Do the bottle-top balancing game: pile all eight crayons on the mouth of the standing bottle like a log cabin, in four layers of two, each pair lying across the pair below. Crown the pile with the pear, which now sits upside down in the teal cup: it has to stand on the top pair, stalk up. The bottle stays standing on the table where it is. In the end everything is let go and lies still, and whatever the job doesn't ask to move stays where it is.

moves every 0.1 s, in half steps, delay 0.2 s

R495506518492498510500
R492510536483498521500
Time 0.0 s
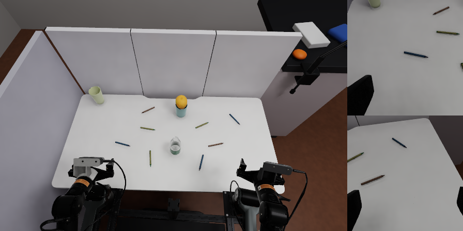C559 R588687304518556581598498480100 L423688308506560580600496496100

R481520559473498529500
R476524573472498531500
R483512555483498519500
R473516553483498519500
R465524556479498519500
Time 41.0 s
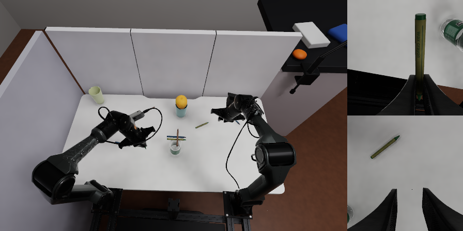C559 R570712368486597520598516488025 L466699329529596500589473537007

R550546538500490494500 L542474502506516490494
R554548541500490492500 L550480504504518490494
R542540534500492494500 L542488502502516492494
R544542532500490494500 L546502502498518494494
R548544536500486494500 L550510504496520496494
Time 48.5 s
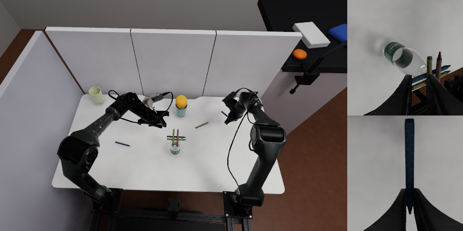C559 R584727378497599511572495569007 L486697356557582498582443495016

R450446470502486494494 L471528557510502508500
R444440467502484494494 L467532564512504509500
R438436463502482494494 L463538568514504509500
R438434463504482494494 L463542568516506509500
R444440465504482494494 L465542566514506509500
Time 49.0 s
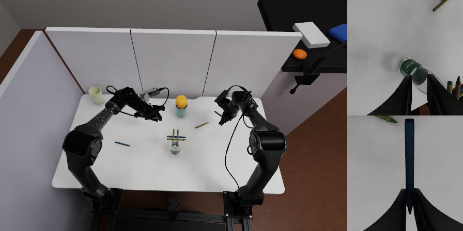C559 R572717374498599513564492577007 L480701367553585503584447490016

R442442465504482496494 L465544564516506509500
R440444463506482496494 L465548564517508511500
R446450467506484496494 L469544556514508509500
R444450465508482496494 L469546556515510511511
R440452463510480496494 L467548558515512511511
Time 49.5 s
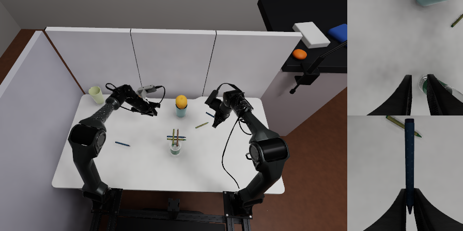C559 R559707367497599516553488584007 L474709379549587508586453482016

R450460468510482496494 L472542549514510509506
R448462466510482496494 L470544550515512511500
R442462465510480498494 L469548554515514513500
R455468472508484498494 L474538543513512511500
R450472468508484498494 L472542543513514511500
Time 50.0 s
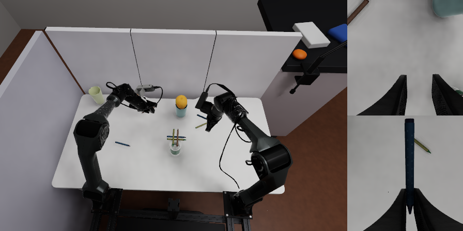C559 R547700361496598521540482590007 L469717389545589511587459471026

R446474465508482496494 L470544548515516511500
R436478461508478496494 L469550554515520515500
R434480461508478496494 L467552554515522515500
R440486463506480494494 L468550550515524517500
R444488465506482494494 L470548544515526515500
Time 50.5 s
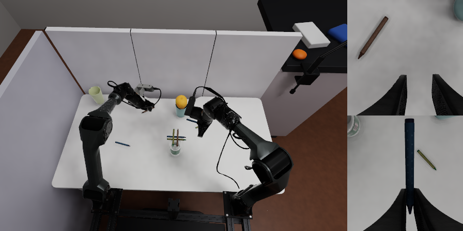C559 R534697355493597525526478594007 L464725398540591513585468458026

R448490468506484494494 L472548537515528515500
R451492472506484494494 L476546535513528515500
R453494476506486494494 L477544531513530517500
R455496480506488494494 L479542529513530517500
R459498484508490494494 L483540521511532517500
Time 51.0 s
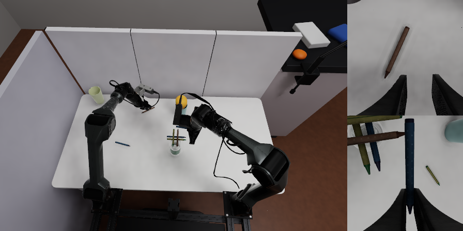C559 R522697348493596526513475596007 L460733406535593514578480441026

R465498486508492496494 L485538517509530516500
R476498493506494496494 L489528511507522512500
R480498495506496498494 L490524506505522512500
R480500497508496500494 L492522506504522510500
R480500499508498500494 L494522504504522510500
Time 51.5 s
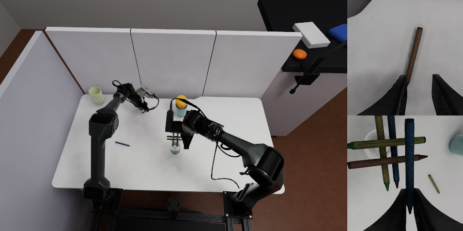C559 R516698344494596528506473596007 L459739410530594514567490427026

R482504499508498500494 L494522502505524512500
R484506499510498500494 L494524500505526514500
R486506499508498500494 L496520498505524512500
R488504501508498500494 L500518498504520510500
R490502500506498500494 L504516498502518508500
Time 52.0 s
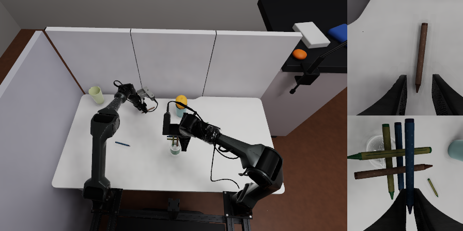C559 R513699343493595531504469595007 L457742412526596514556497417026

R492502500 L506514496502514506500
R494500502 L508510496500508504500
R494498502 L506506496
R494498504 L506508494
R496496502 L506508496
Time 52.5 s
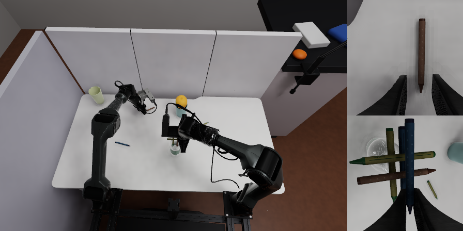C559 R513700343493594532503468595007 L458743412524596513550499414026

R496496502 L506506496
R496496502 L504506496
R496496502 L502504498
R498498502
R498498502
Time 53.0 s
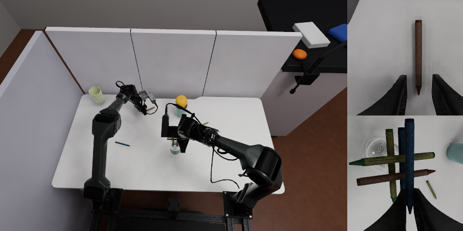C559 R512700343494594533503467594007 L459743411524596513549499413026

R498496502
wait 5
R504504502 L496506498
R506506502 L494512498
R508510504 L492520496
R510514504 L490524500500502500500
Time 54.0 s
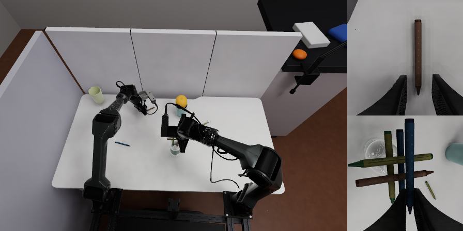C559 R512700343493594534503466594007 L459744411524596512549499413026

R512516501 L490526502
R512516503 L490526502
R510514504 L492518504
R508512504 L492514504
R508510502 L492508504
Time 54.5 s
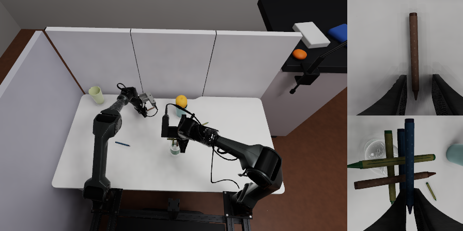C559 R512701343492594534503466594007 L458749410523597511547499412026

R510508502 L494504504
R510508502 L494502504
R508508502 L494502504
R508508500 L494502504
R506506500 L494502504
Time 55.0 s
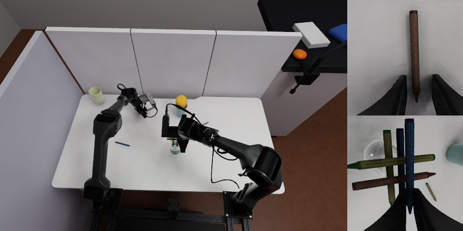C559 R512702344492594534503466594007 L458750410523597511547499412026

R504504500 L496502502
hold
R502500500502500500514 L498502500500500498474
R500498500502500500509 L498500498500500500474
R500498500500500500505 L500502498500500500488
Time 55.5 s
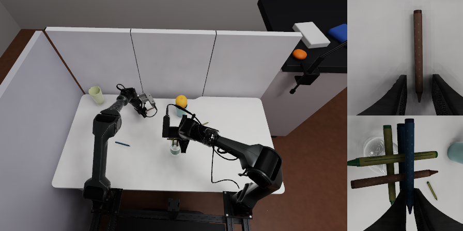C559 R513703344493594534503466594009 L458750411524596512548499412013

L500502496498500500494
L500502496498500500494
L500500496498500500494
hold
R500486494 L502486496
R500474490500498500500 L502470494
R510456492498506502500 L507440486504502502494
R518440493498514504500 L513412479508502504494
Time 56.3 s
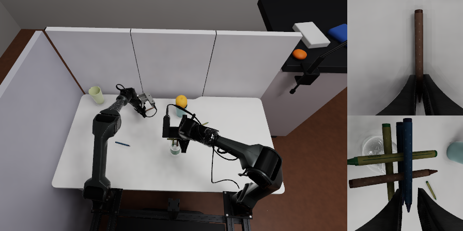C559 R514702344494594534503466594015 L457750411524596512548499412007

R524450507496526508500 L521394479512504505494
R531466523496532510500 L529394477512506505494
R529480527496532510500 L527410477510506504494
R530488533496534510500 L526416469510506504494
R530492535496538510500 L526416465510506506494
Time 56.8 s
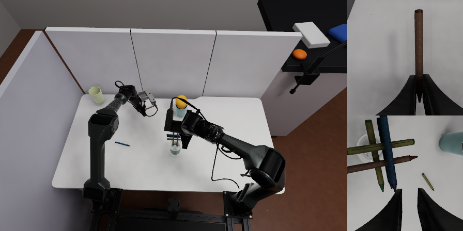C559 R518694347495594535517467593015 L460734405522596515546503411007

R526496533496534510500 L525420469510506506494
R528504535494536510500 L528418469512508503494
R528512537494538508500 L528416465512508503494
R524512531494534508500 L525426471510506504494
R526516533494536508500 L526424467510506504494
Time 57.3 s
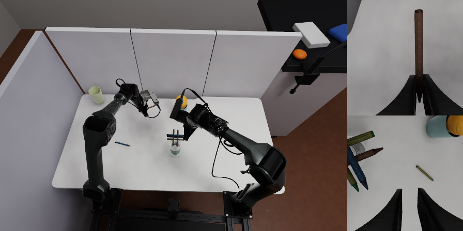C559 R524693354496593535540469586015 L465721397520596518541508409007

R528520537492538508500 L528422463510508504494
R522518531494532506500 L524434467510506504494
R522522533492534506500 L528432463512508503494
R524528535492540508500 L530432456512508503494
R519524527492532506500 L524444467510508504494
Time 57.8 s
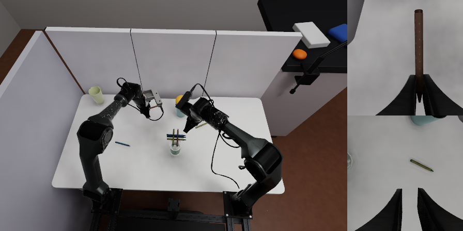C559 R529696361500594533559473576015 L470709390519596521537513408007

R521530527492536506500 L528442461512508503494
R523536529490540506500 L532442454512510503494
R526546533490548508511 L537440442514512503494
R528554533490552508511 L541440440514514501494
R525558529492552510506 L539450438514516501494
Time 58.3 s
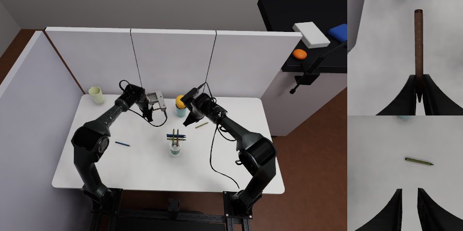C559 R534702368504596529578479559019 L476700380518595525529519406007

R521558529495550512500 L539456440516516501494
R517558529497550512500 L539464442516516501494
R515560525497550512500 L541468446518514499494
R515562523497552512500 L540474450518514499494
R515562521497552512500 L540478452520514497494
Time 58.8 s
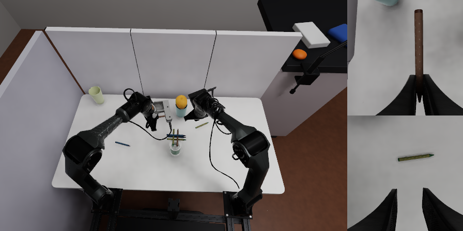C559 R540714373508597523594485529025 L484695366518594528517525405007

R515560519497552512500 L538480456520514497494
R513560517497550512500 L538480458520514495494
R511556515497550512500 L536480460518512495494
R511554515496552510500 L536480462518512495494
R511552513496552510500 L534480464518512495494
